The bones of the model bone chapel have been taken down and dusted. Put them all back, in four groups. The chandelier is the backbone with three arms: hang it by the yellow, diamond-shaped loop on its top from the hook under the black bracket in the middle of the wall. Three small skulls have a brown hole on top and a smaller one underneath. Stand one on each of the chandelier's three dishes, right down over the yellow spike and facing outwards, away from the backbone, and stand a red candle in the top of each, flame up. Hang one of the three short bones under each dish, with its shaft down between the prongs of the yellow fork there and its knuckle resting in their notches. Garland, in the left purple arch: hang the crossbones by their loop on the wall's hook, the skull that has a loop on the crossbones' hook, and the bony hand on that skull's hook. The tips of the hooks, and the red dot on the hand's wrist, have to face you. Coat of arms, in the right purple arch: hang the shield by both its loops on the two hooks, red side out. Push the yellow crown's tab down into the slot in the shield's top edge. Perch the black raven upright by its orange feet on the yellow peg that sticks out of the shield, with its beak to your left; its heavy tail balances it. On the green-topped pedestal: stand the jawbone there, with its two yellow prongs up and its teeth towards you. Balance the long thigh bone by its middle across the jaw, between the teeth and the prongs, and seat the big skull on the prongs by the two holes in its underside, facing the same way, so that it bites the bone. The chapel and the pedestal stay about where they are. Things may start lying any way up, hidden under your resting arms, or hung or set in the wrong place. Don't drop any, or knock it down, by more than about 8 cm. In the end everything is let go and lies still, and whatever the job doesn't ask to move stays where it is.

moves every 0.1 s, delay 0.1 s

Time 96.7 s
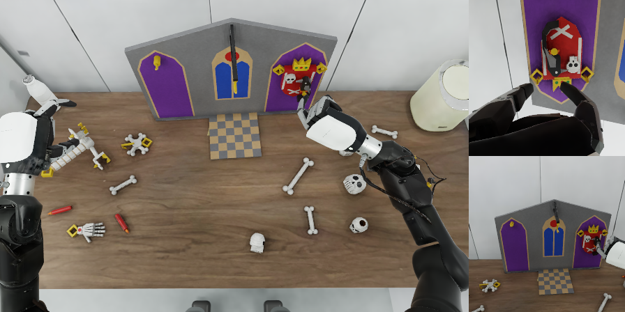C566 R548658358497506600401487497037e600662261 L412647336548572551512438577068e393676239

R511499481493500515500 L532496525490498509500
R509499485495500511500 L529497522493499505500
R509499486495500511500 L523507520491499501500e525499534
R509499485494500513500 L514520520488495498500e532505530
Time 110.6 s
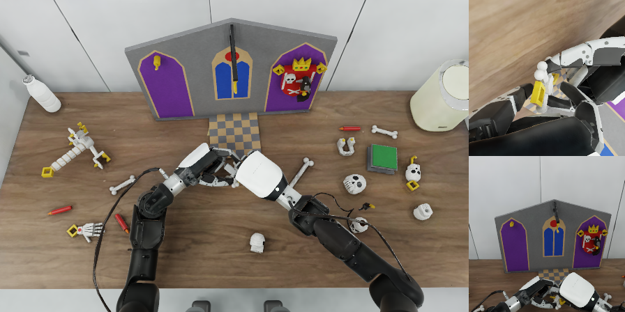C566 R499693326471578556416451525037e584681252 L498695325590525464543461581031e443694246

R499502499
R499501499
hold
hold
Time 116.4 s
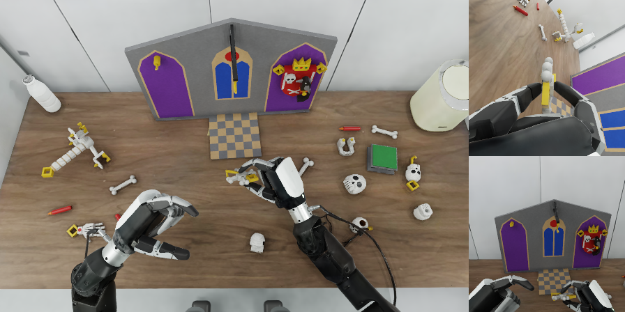C566 R503683319409535523490429570014e578691236 L477638273580464451521441578069e425699213

R505491497491502517491e495504490 L498502495482502491500
R506492497491502517491e495504490 L498502498482502490500e487495478
R506493498491502516491 L498504501482501490500e482493480
R505494498491503515491 L500508502482502492500
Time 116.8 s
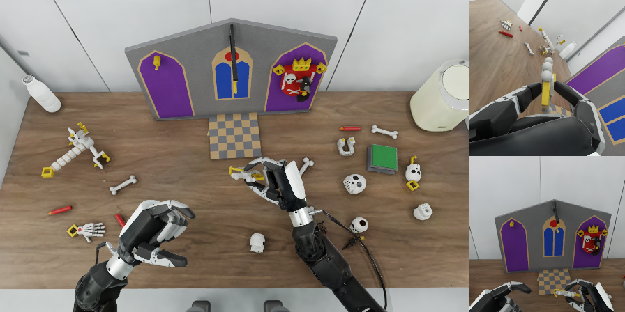C566 R506680319404516522507438578014e576693232 L475637273572442461516459590069e424698206

R504494498494502512491 L500511505481502492500
R505495499495502510491 L500511508481501492500e486494487
R504497500497502506491 L500514511481500493500e484493490
R502498500 L501517511481501493500
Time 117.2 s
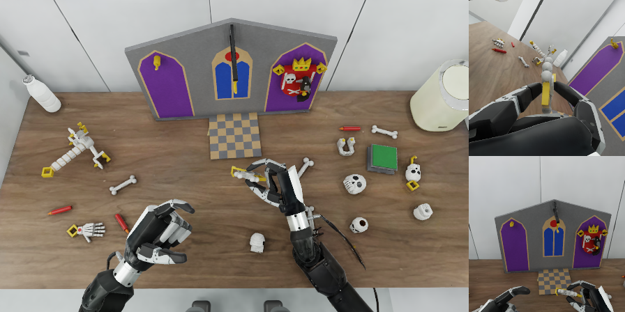C566 R507679318403505523517445582014e573694229 L475641276563426477514481597069e420696201

R501498500 L502519513481500493500
R502498501 L503521516481500493500e495498497
R502498501 L504524518480500493500e494498500
L505525519480500493500
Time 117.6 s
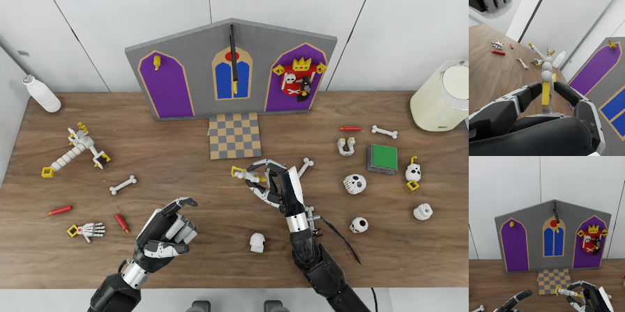C566 R507678318403505524517445582014e573695229 L476647282554416497513505599069e419695199

Re504498503 L506527521481499493500
Re505498503 L507528523481499494500e499501509
L509528524481499493500e496501514
L511528524483499494500
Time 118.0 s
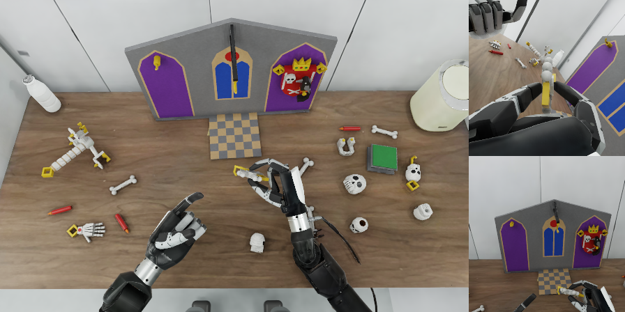C566 R508678318403504525519446582014e574694229 L478657290545413521514530594069e420696201

L508520517489500497500
L508519518489500496500e497501517
L510522522486499495500e496500522
L512521520488500497500
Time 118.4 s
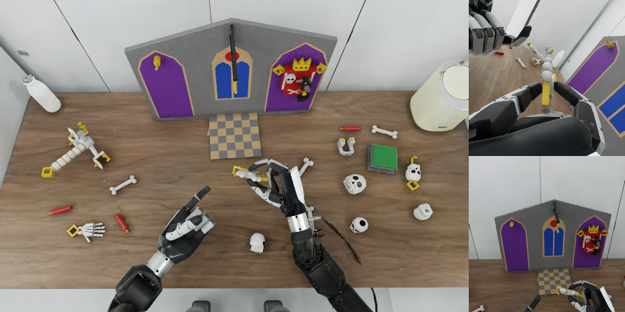C566 R508678318403504525518446582014e574694229 L481666297538416537516546588069e420697206

L513521521489500497500
L514520524487500496500
L514519524487500496500e500500528
L515516523489500496500e498498531
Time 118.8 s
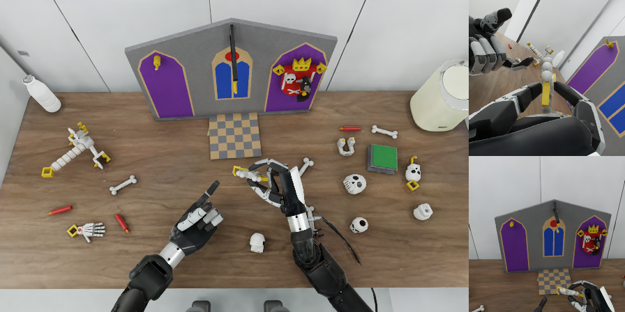C566 R508678318403504525519446582014e574694229 L485674306534422552518560578069e422698214

L516514521491500498500
L514513519492500499500
L511509516493500498500
L508504510496500498500e501498514
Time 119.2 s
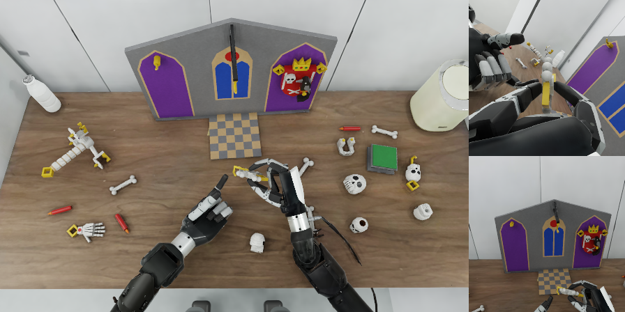C566 R508678318403504525519446582014e574694229 L490680312533427561520568571069e423698222

L506504508497500498500e498498513
L507504507497501499500
L506505507497501500500
L505504507497500499500
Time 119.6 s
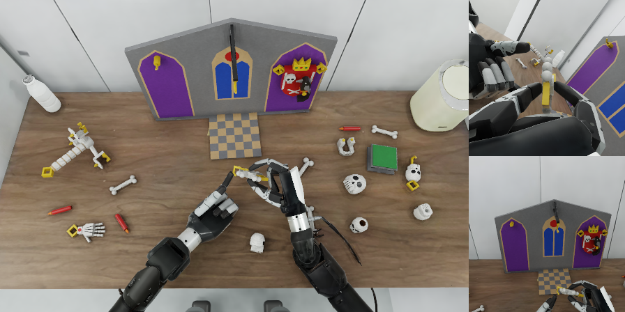C566 R508678318403504525519446582014e574694229 L492681315531429563522570568069e425697226

L505504506497500499500
Re504498503 L505504506497500499500
Re504498503 L505503506497500499500
L504502505
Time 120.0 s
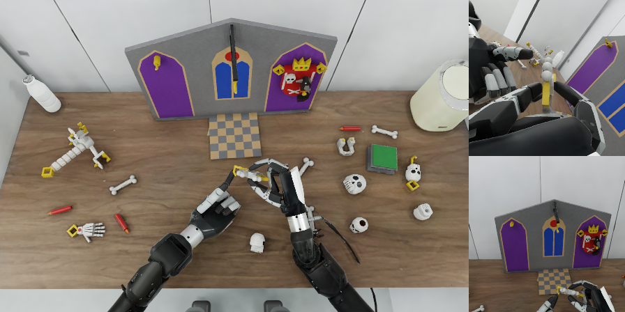C566 R508678318403504525519446582014e574694229 L494683317531432566523573565069e426697227

L502501503
hold
hold
hold
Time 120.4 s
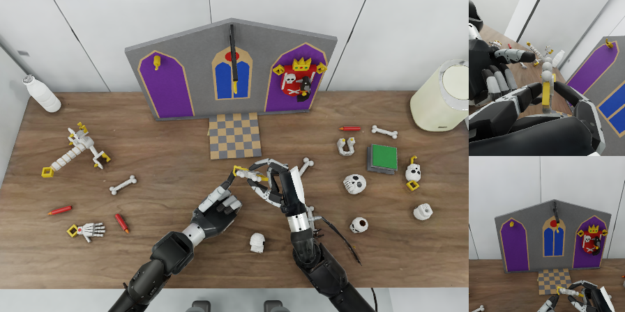C566 R508678318403504525519446582014e575694230 L494683317531432567523573564069e429698228

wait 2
L509495499500494497500
L516491498500490494500
L518492495500493493500
L518494495499498495500
L514495498
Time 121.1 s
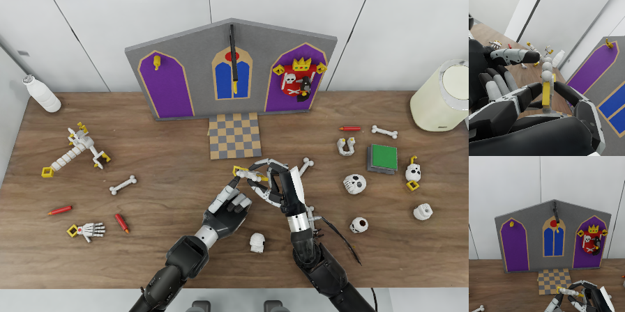C566 R508678318403504525519446582014e575694230 L500680317520430569521572566069e437700226

L511495500
L510495500501499500500
L509496500
L508496500
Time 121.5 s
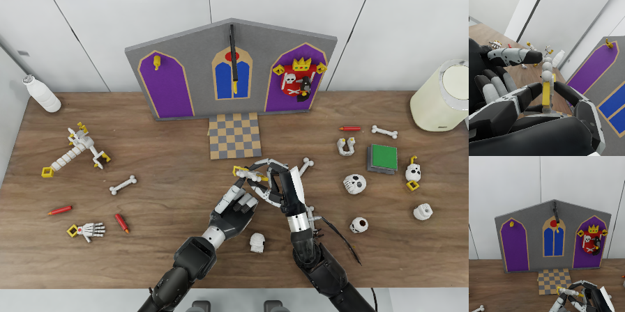C566 R508678318403504525519446582014e575694230 L503679317518430569520571567069e441700226

L508497500
L508497500
L508497500
L505498500
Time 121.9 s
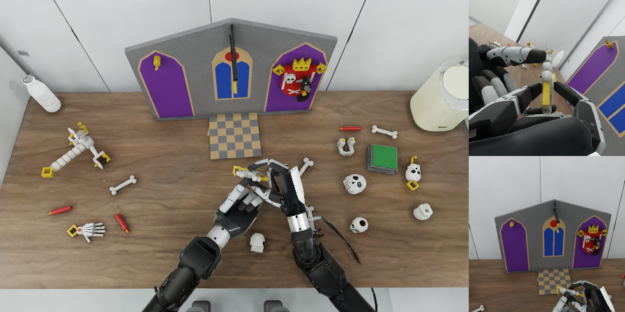C566 R508678318403504525519446582014e575694230 L506677317518430569520571567069e443700227

L502499500
hold
hold
hold
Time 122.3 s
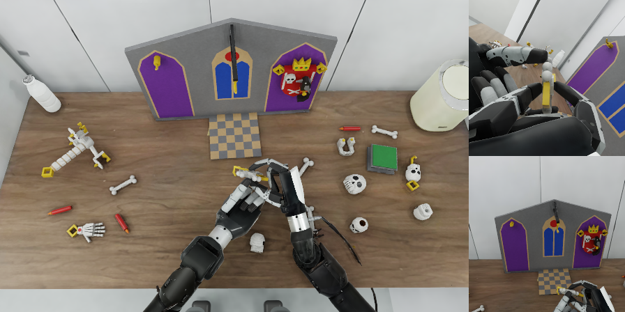C566 R508678318403504525519446582014e575694230 L506677317518430569520571567069e444700227

hold
L500500500500500500460
L500500500500500500460
L500500500500500500460
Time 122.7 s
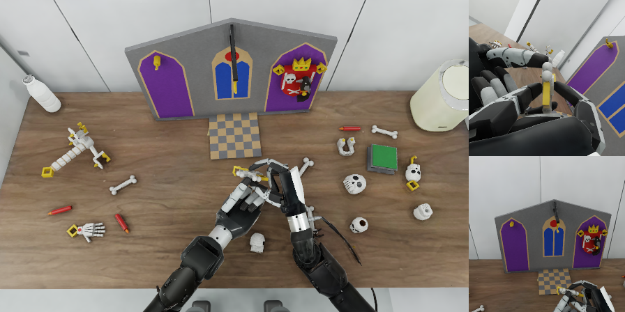C566 R507678318403505524518446582014e575694230 L507677317519430569520572567033e444700227

L499499500500500500471
L499500501499500500479
L499501501499500500480
L498501501500500500480
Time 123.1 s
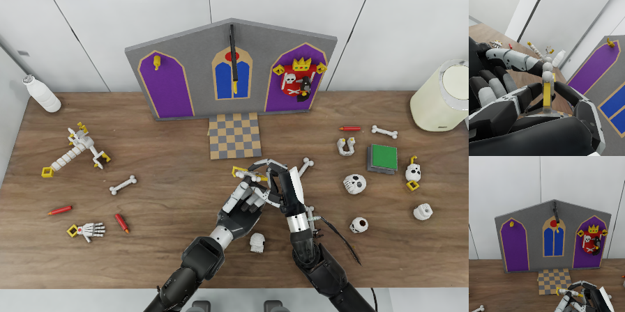C566 R507679318403505525518446582014e575694230 L507677317519430569521572567027e444700227

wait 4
R500500500500499500516
R500500500500499500516
R500500500500500500512
L501499499
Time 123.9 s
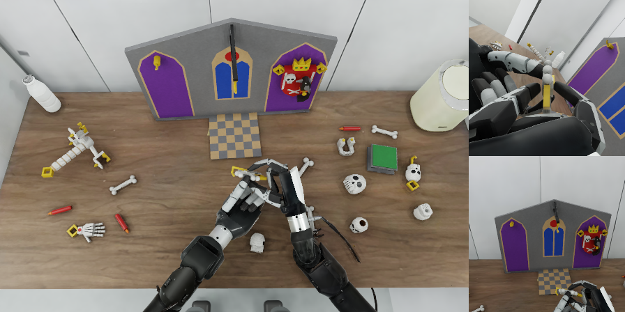C566 R508678318403504524518446582017e575694230 L506678318519431570520572566027e444700227

L503498498
L503498498
R506497496 L502499499
R513492491
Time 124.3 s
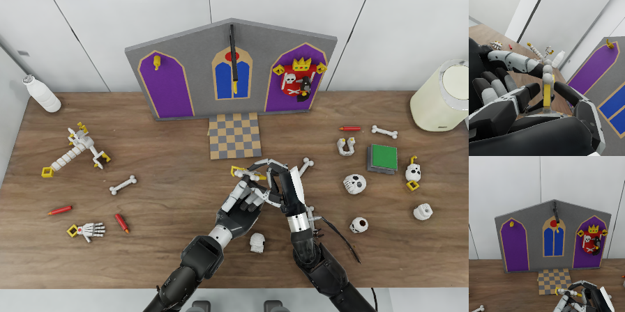C566 R508678318403504524518446582017e577693229 L506678317519431570520572566027e444700227

R519486486
R524486485
R531489491501504495500 L496499498503499503490
R537492498503508491500 L492498497506498507490
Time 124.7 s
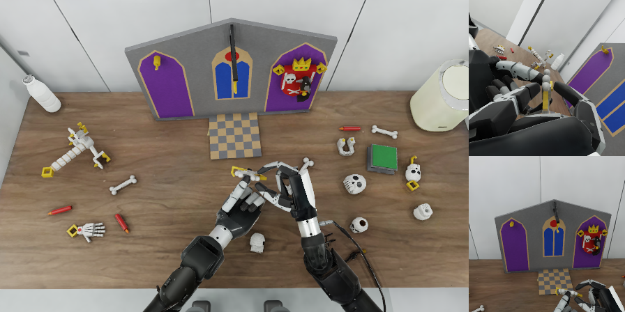C566 R515672314403505525518445582017e583691225 L506677317520430569519571567027e443700227

R536495502504509491500 L490499496506498507490
R537495504505510491500 L489499496507498509490
R538495505504511490500 L488499495509498511490
R534496504503510491500 L489499496508498509490
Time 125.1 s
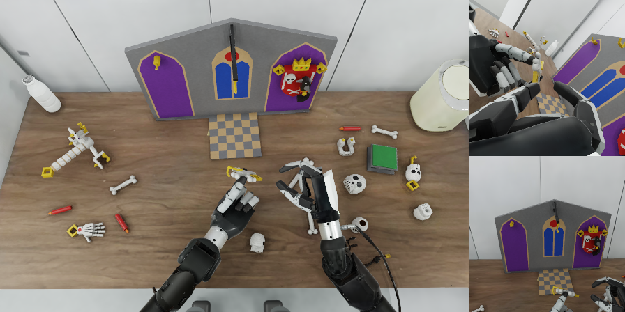C566 R529670315409516538521438576017e590688222 L502676316527426561508565576027e440700227

R534494503504510491500 L489499496508498510490
R536492502505510490500 L489498495509497511490
R533493502504509491500 L490498496508498509490
R533492502504510491500e511493489 L491498496507498509490
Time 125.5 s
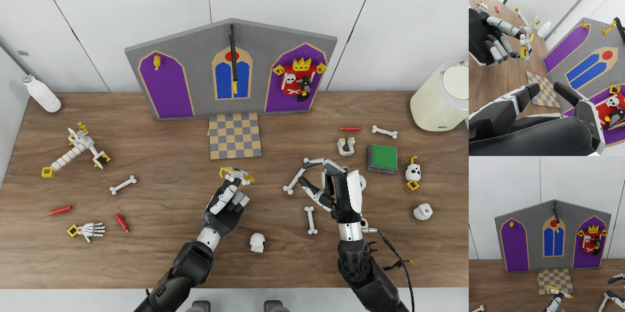C566 R541667316416524550522432570018e596685218 L499675315535423553498556583027e435699226

R535490501505511490500e511493488 L490497496509498512490
R531491500504509491500 L491498496507498510490
R532489499504509491500 L492498496507498510490
R534487498505510489500 L493496496509498512490
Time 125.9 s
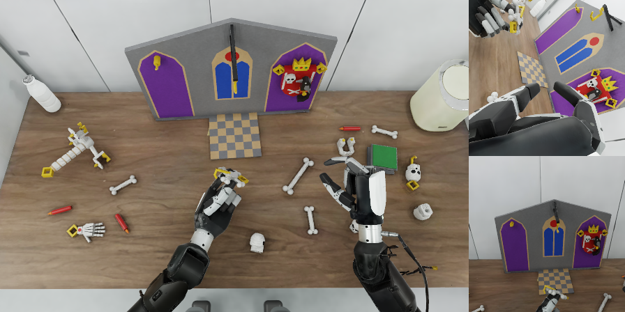C566 R552664316426530560521426563018e601682215 L496674314544423546488545588027e431699226

R530487498505509491500 L493497497508499510490
R530486497504509491500e507494488 L493497497508499510490
R532485496505510489500e507494487 L493496496509498512490e491498497
R529486496504509491500 L495497497507498510490e493499497
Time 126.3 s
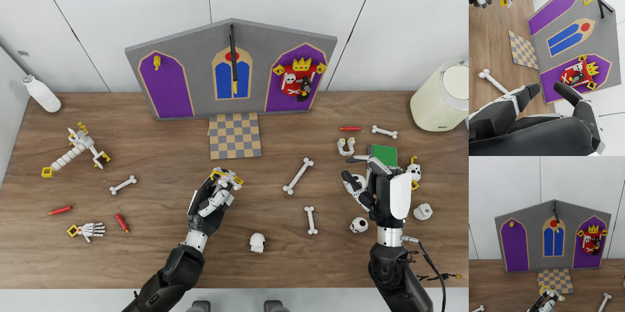C566 R564658315439535571518419555018e605679212 L493673313555426537479531593027e427698226

R528485496504509491500 L495496497508499510490
R527483495505509491500 L494497497509499511490
R523484495505508492500e502498490 L495498497507499510490
R519487495504506493500e498501490 L496498498508498510490
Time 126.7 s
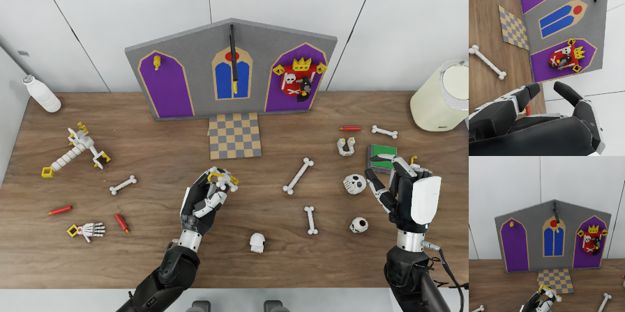C566 R573652314452537579514414548018e607676209 L491671312564430531474518595027e424697226

R517489495503506495500 L496497498509498511490
R514490496503505496500 L496498499507498510490
R507495497501503497500 L496498499508499512490
R503499499e492507497 L496497498511498514490
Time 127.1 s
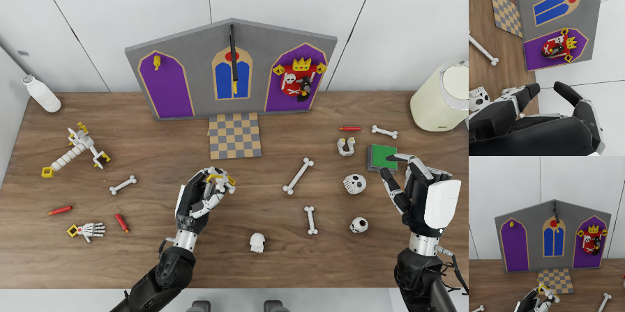C566 R578648313458537583512411545018e606677206 L490670310573436524471502596027e421696227

Re489510497 L495497499512497516490
L496497499512498516490
L496498499511498516490
L496498500512497516490
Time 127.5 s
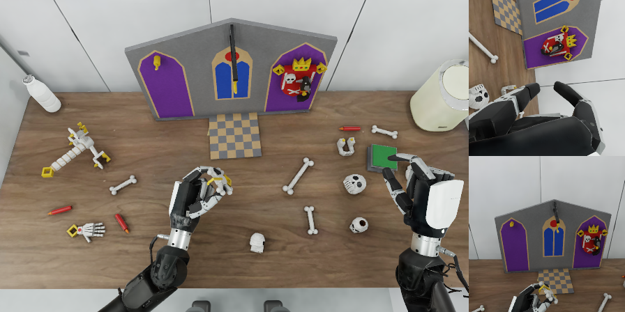C566 R578648313459537583512412545018e604678206 L489668309585450516470479593027e416694229

Re490509499 L497498501512497516490
Re488510499 L497499502511497516490
L497500502511497516490
L497499502512497516490
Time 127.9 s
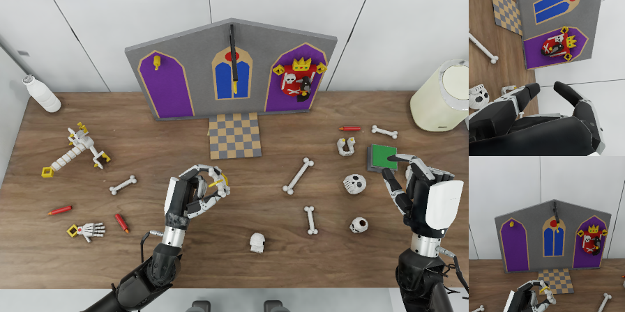C566 R578648312459537583512411545018e602680206 L489667309594467512474457587027e412692231

L497500503512497517490
Re490508500 L497500503512497517490
Re489509500 L497500504512497516490e492494506
L497500504511497516490e493494505
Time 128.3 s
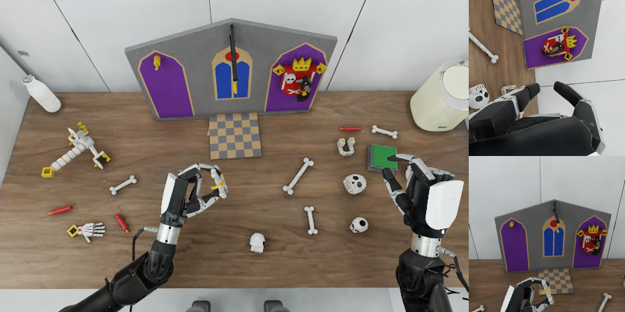C566 R578648312459537583511411545018e601681206 L489667309599487511483438577026e408689234

L497502505511497516490
L496500506512497516490
L498500505507498510490
Re493505501 L498501503502499504490
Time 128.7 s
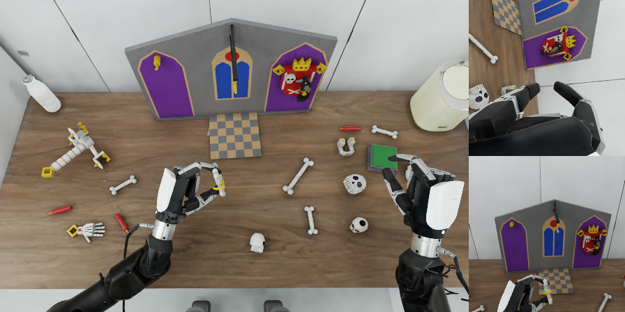C566 R578648312459537583511411545018e600682205 L488667311599504514494426567026e406687236

Re494505500
hold
hold
hold
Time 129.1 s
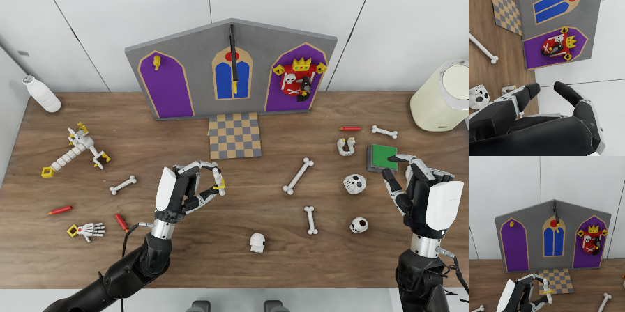C566 R578648312459537583511411545018e598683205 L488667311599505514494426567026e405686238

L499501502505499506490
L499501504509498513490
L498501506511497516490
L497501507511497516490
L497502508511497516490
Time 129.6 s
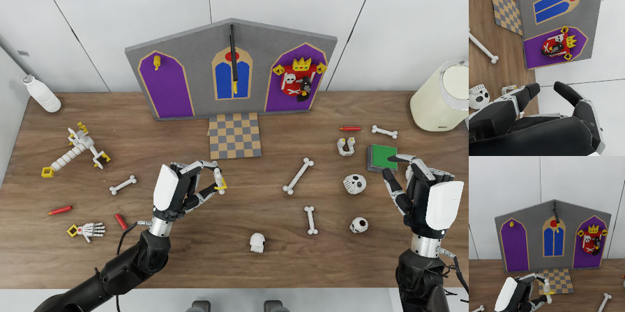C566 R578648312459537583511411545018e598683205 L487668312596521519507417555026e403684240

Re493505501 L496502509511496516490e497496505
Re492506501 L496502510511496516490e498497504
L495502510511496515490
L495502511511496515490
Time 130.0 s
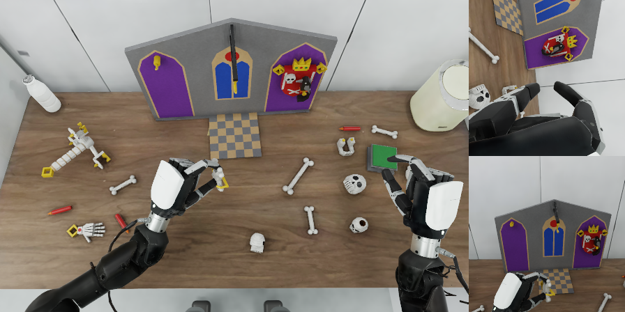C566 R578648312459537583511412545018e597684205 L486669315588539528525413542026e401681243

L495501512511496516490
L495501512511496516490e500499502
L493501512511496516490e502502500
L490500514510495514490
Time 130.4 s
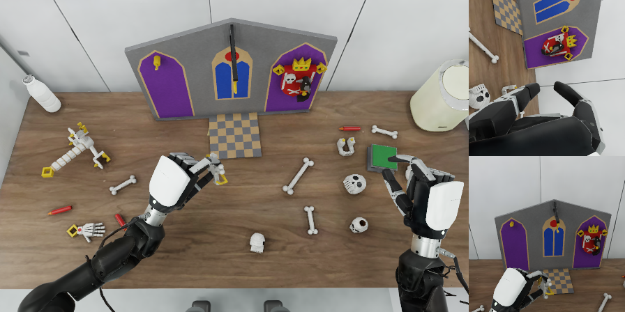C566 R578648312459537583512412545018e596685205 L484669320575552541544415529026e400679245

Re493505501 L491502514510495514490
Re493505501 L491500514510495515490
L490499515511495516490e502501501
L490497516511495516490e504504499
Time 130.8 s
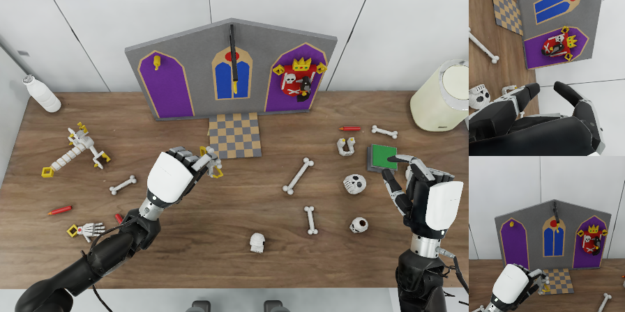C566 R578648312459537583511412545018e595686206 L481670324559560553561423519026e399678246

L487497517510494514490
L488498516510494514490
L488497516511494515490e501499504
L486494518511494515490e502500503
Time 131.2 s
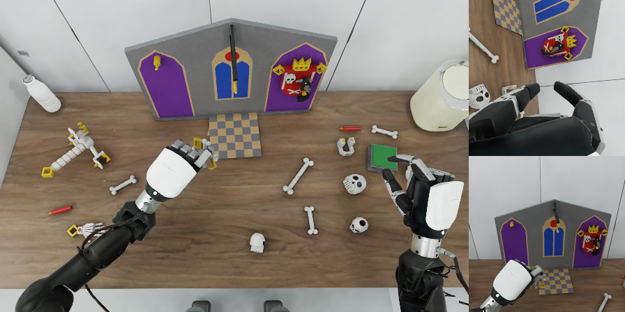C566 R578648312459537583512412545018e595686206 L477670330542562567575435514026e399677248

L485493518510494514490
L486492517511494514490
L487491517511494515490
Re495503501 L485490517511494515490e500497505
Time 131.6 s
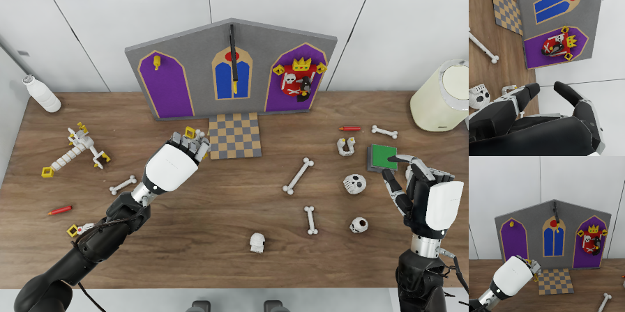C566 R578648312459537583511412545018e594686206 L472667337523557579586450511026e399676249

Re495503501 L484489517511494515490e501498504
L483487517511493513490
L484487517511493514490
L485485516512494514490
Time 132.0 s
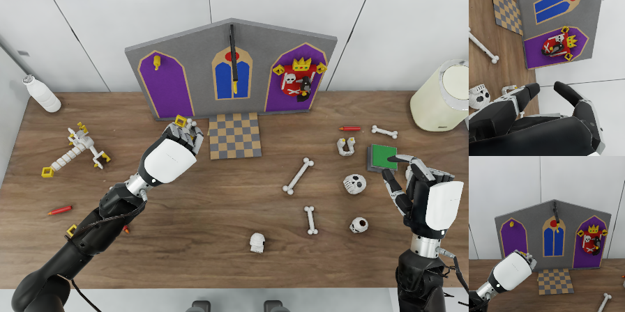C566 R578648312459537583511412545018e593686206 L466664343505547588594467512026e398673252

L483483516512493514490
L482482515512493514490e498493506
L483481515512493514490e499494506
L483480516511493514490
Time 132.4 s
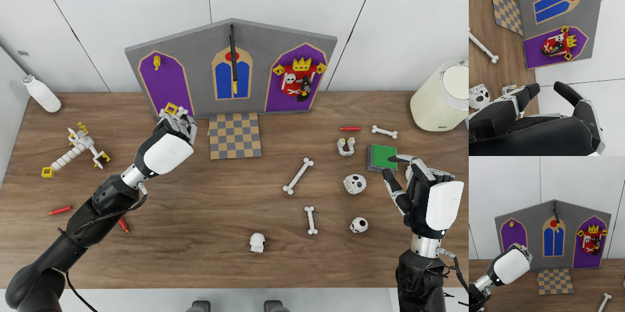C566 R578648312459537583511412545018e593686206 L460658348488530595597485517026e396670255

L483478516512493514490
L489485510508496508490
L491488510506497506490
L492489511506497507490
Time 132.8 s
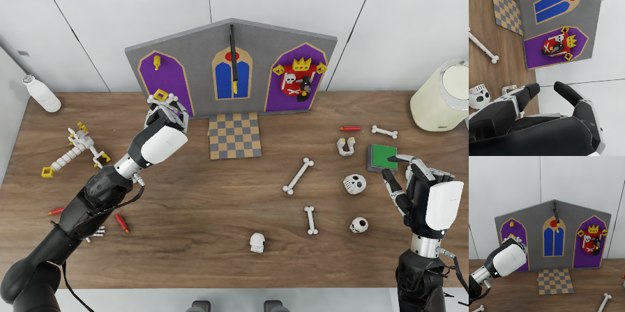C566 R578648312459537583511412545018e593687206 L455652353478517596597496523026e396667257

L491487513506497507490e504498506
L495491508504498504490e505502503
L497495508
L502499508
